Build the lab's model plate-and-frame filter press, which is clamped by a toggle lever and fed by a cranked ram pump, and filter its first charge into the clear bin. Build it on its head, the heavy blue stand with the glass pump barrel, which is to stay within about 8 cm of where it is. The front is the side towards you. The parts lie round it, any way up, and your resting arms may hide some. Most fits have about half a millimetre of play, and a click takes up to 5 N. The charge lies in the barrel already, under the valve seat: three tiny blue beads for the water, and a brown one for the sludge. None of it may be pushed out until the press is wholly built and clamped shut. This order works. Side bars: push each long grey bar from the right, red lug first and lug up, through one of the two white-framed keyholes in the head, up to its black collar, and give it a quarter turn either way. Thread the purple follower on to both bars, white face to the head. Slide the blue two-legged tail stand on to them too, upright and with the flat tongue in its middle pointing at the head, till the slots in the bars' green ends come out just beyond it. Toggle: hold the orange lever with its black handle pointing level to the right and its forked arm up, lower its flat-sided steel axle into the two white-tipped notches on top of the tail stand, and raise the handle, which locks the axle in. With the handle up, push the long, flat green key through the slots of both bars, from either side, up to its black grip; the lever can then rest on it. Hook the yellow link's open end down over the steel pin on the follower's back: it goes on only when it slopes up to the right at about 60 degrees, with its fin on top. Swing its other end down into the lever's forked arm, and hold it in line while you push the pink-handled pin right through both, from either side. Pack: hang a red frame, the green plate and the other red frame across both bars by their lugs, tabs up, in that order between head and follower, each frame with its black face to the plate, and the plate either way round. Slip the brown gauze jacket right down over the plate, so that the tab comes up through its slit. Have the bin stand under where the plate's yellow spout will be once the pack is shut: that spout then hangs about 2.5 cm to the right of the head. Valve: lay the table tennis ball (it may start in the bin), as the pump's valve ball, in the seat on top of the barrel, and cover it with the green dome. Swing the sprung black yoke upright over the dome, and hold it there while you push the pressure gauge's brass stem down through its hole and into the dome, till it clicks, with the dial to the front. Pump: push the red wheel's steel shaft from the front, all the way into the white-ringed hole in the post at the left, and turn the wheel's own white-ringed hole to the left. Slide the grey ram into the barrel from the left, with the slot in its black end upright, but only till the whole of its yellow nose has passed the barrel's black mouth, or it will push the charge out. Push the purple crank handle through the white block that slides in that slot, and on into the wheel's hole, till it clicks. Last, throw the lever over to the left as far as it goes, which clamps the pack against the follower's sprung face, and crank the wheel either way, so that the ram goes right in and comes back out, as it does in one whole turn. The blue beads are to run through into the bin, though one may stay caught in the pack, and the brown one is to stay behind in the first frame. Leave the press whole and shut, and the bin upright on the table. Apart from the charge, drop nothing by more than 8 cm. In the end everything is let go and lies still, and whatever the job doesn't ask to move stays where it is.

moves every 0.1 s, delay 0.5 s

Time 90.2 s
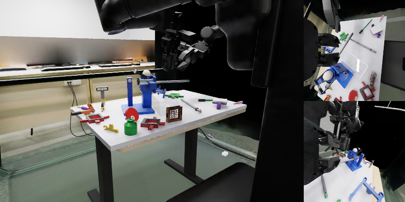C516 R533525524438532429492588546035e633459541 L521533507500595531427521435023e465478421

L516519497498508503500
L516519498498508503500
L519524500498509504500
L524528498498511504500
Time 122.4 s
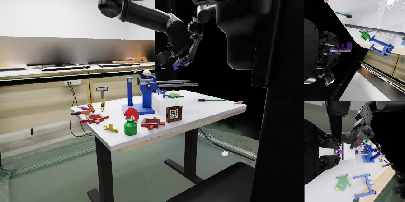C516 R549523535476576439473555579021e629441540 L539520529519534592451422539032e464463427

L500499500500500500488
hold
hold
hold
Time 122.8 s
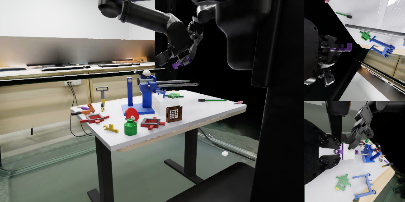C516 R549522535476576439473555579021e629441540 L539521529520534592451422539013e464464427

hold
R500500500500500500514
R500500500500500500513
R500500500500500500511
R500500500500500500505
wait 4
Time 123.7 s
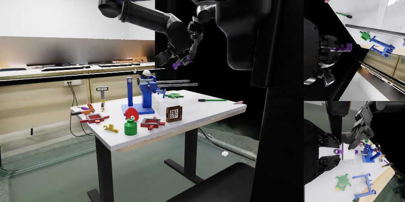C516 R549522535476576439473555579029e629441540 L539520529520534592451422539013e464464427

R503490508
R507479517
R508474524
R508475524
R510484530504502504500 L499491502498496497490
R512493536506502508500 L497481503495491493490
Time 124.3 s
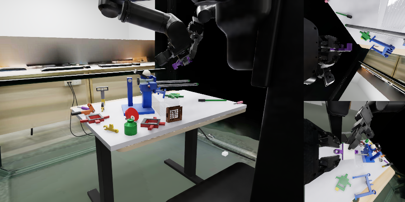C516 R549522535476575439473555579032e630441540 L539520530520534592451422539013e464464427

R513498533505502508500 L499476505495491493490
R513498531506502508500 L499483507495491493490
R513497533507501509500 L497489508494490492490
R512497532506501508500 L496492508495491493490
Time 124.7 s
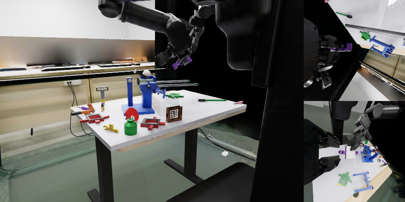C516 R552512543475575439471554579032e631437539 L539520529519535592450423539013e464463427

R507499518502501504500 L496493509494490492490
R503501506 L495494510492487490490
R501503501 L496494510491486489490
R501502501 L497495508491486489490
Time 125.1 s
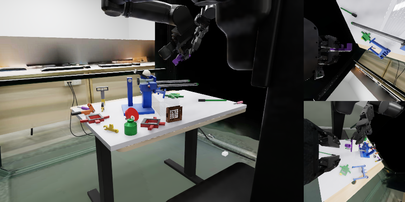C516 R556510556465577446467544583032e638439538 L538514531510541591437432538013e466462430

R501502500 L501497503491486489490
R501502500 L505498499492486489490
R501502501 L513501488491486489490
R501502501 L518503479491486489490
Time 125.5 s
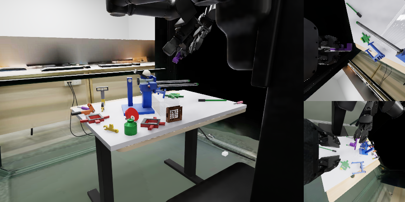C516 R559509562460576449465539585032e642440538 L536511534501549587423444533013e468462436

R501502501 L523506473491487490490
R501502501 L524508471492488491490e511517512
R501502501 L520507477494492493490e508513508
L519512478493491491490
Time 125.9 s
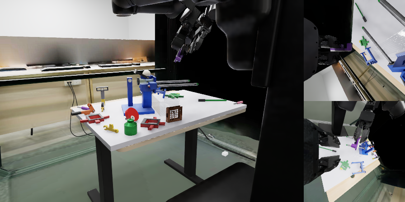C516 R559509562460576449465539585032e642440538 L536510534493560580411461521013e472462442

L518517477491488490490
L520526475490487489490
L517529478490487489490e508512506
L513535482491489490490e505508503
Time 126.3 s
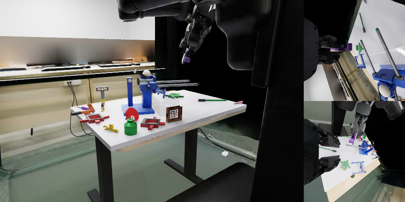C516 R559510562460576449465539585032e642440538 L545512523487570570403476507013e476467447

L508536487493491493490
L506535489494492494490
L505523492495495497490
L503519496497498499490e501496503
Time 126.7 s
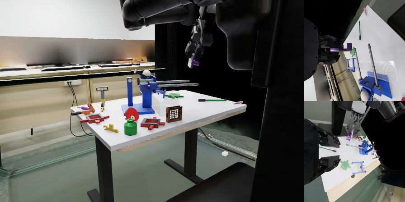C516 R559510562461576449465539585032e642440538 L550518516486578560401489492013e479473449

L501519499499499499490e500492503
L498520499499499500490
L498517499498498500490
L499514499
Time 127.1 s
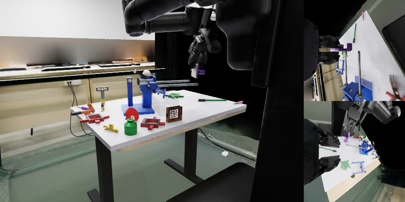C516 R559510562461576449465539585032e642440538 L554531512488585552402498480013e481478449

L501512498
L501510498e500495502
L501510499499499499490e500493503
L499508500
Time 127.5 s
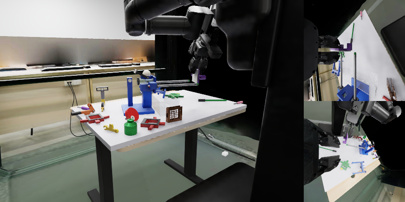C516 R559510562461576449465539585032e642440538 L554537511488586550402499478013e481477450

L499507499
L500507499
L500506499
L500505499
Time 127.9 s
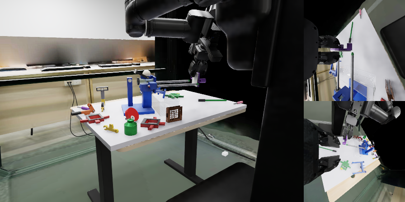C516 R559510562461576449465539585032e642440538 L554541511488586549403500477013e482478450

L500503499
L500502499
L500502499
L500502499
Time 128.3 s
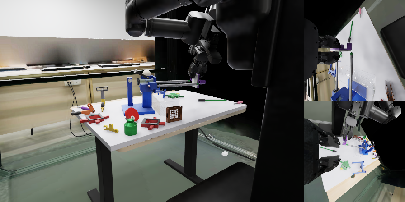C516 R559510562461576449465539585032e642440538 L554543511488586549403500477013e482478450

L500502499
L500502499
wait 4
L498502498
L495504497499501500490
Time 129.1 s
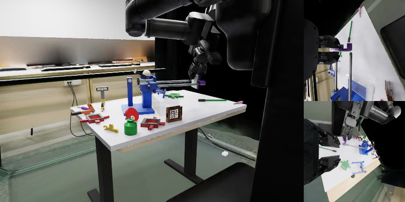C516 R559510562461576449465539585032e642440538 L554544511488586549403500477013e482478450

L495503497
L495501498
L494500499
L494500499
L496499499e497492500
L497498500e498491501
L496497500
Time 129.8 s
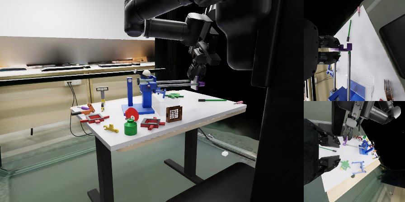C516 R559510562461576449465539585032e642440538 L553545510489587548403500477013e481478449

L496498500
L496500499
L497500500
hold
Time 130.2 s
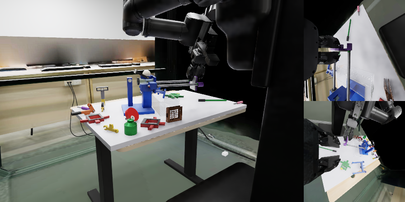C516 R559510562461576449465539585032e642440538 L551545510489587548403500477013e479477448

hold
hold
L493499498
L487499497
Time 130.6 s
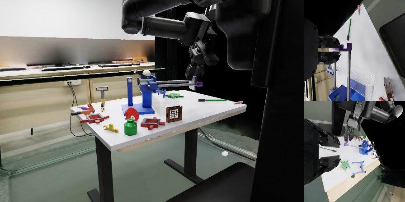C516 R559510562461576449465539585032e642440538 L550545510489587548403500477013e478475447

L485499497
L487499497
L490499498
L494500499
L496500499
L495499499
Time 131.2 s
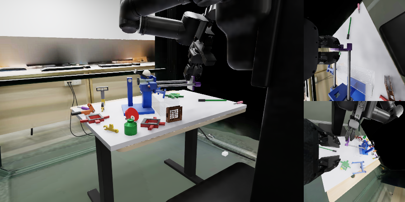C516 R559510562461576449465539585032e642440538 L547545509489587548403500477013e477475445

L493499498
L493500498
L494500499
L496499499
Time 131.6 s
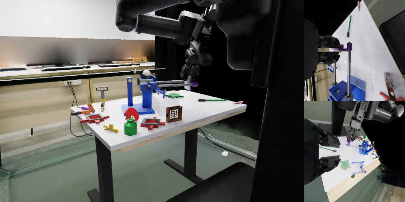C516 R559510562461576449465539585032e642440538 L544545508489587548403500477013e474473442

L498499499
hold
hold
hold
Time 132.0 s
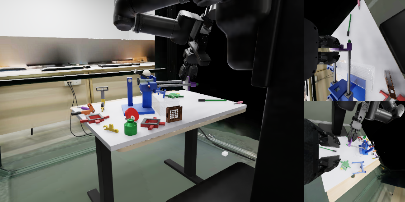C516 R559510562461576449465539585032e642440538 L542545507489587548403500477013e473473440

L493500499
L487500497
L485500497
L488500498
L490500498
L494500499
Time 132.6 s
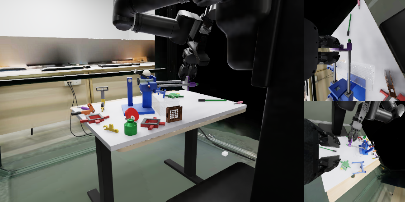C516 R559510562461576449465539585032e642440538 L541545507489587548403500477013e472472439

L495500499
L495500499
L494500499
L494500499
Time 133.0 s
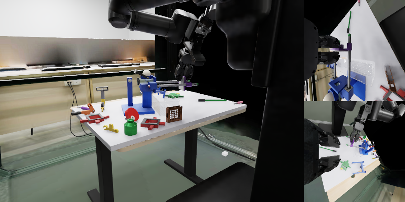C516 R559510562461576449465539585032e642440538 L536545506488587548403500477013e469471435

L494500499
L495500499
L498500500
hold
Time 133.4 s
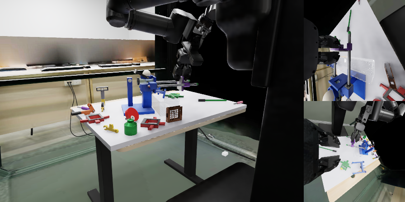C516 R559510562461576449465539585032e642440538 L533545505488587548403500477013e468470433

hold
hold
L494500499
L488500497
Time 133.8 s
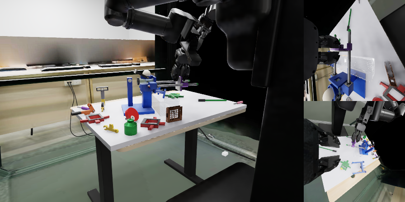C516 R559510562461576449465539585032e642440538 L531545505488587548403500477013e467470431

L484500496
L487500497
L489500498
L494500499
L495500499
L494500499
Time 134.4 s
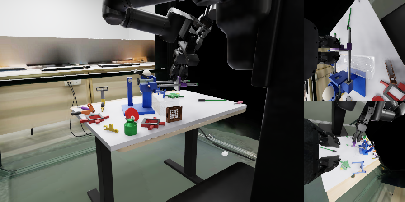C516 R559510562461576449465539585032e642440538 L529545504489587548403500477013e466469429

L493500498
L493500498
L494500499
L495500499
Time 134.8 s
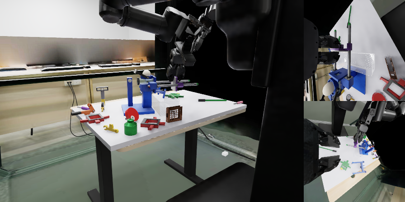C516 R559510562461576449465539585032e642440538 L525545503489587548403500477013e464468425

L498500499
L499500500
hold
hold
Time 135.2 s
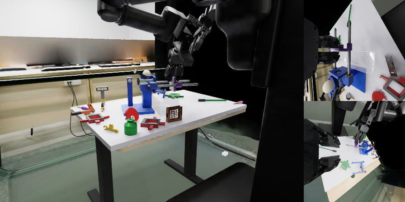C516 R559510562461576449465539585032e642440538 L523545503489587548403500477013e463467423

R490511498503501500494 L500500500500500500514
R480522495505501500494 L500500500500500500514
R476527490505500500500 L500500500500500500511
R484517493504499500500
R484517494504499500500 L501494497
R478521495505500501500 L501487493
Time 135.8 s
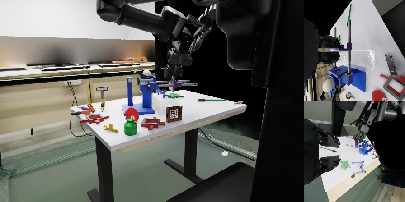C516 R558511562460577450466538586032e641440538 L522545503488587548403500477013e463467423

R474527490505500500500 L502483492
R483518493503500500500 L501488495
R484517493503500500500 L501488495
R479522496505501500500 L501486493
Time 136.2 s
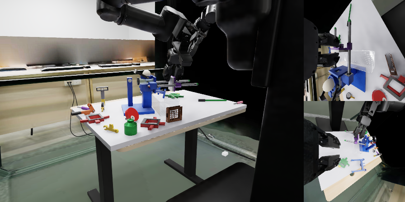C516 R551519561460580456467532589027e638442539 L522545502489587548403500477025e463467422

R475526491506500500500 L502483493
R483517493504499500500 L501488496
R483517493503499501500 L500494499
R478522495505501501500
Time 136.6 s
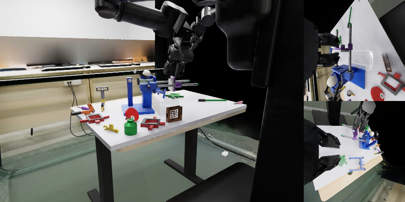C516 R543528559459583462467526591027e633444540 L523540499489587548403500478025e462465421

R475527492505501500500
R484517494503500500500
R484517495503500500500
R478522497505501500500
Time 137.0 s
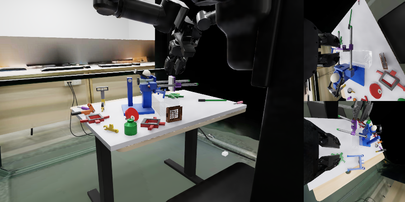C516 R535537557459585468468519593027e627446541 L523536497489587548403500478025e462463419

R475525492505500500500
R483517495504500501500
R487514498503501501500
R487513498503501500500
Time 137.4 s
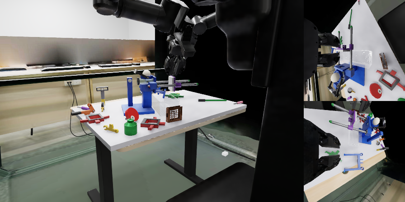C516 R527545555458587474468513594027e620450541 L523535497489587548403500477025e462463419

R487513495503500500500
R489509497
R492508499501500500500
R493506500502500500500
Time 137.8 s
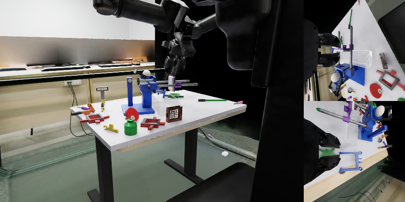C516 R519554553458589480469506595027e613454540 L523535497489587548403500477025e462463419

R494504499
R495504499e499507500
R495504500501501501500e499507500
R495504498
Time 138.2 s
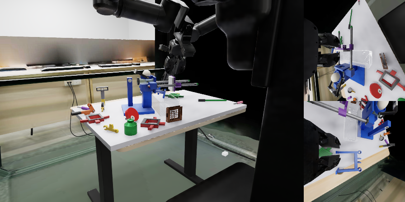C516 R514559552458589484469503595027e609457539 L523535497489587548403500477025e462463419

R496503498
R497503498
hold
hold
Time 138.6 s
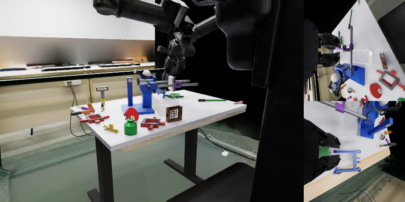C516 R512561552458589486469501595027e607458539 L523535497489587548403500477025e462463419

hold
hold
R495509498
R491517497501500500500
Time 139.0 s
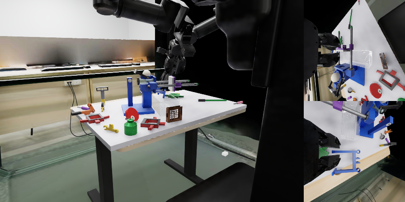C516 R511562551457589486470501595027e606460539 L523535497489587548403500477025e462463419

R491519496
R494515498
R495512500
R496510500
R497508500
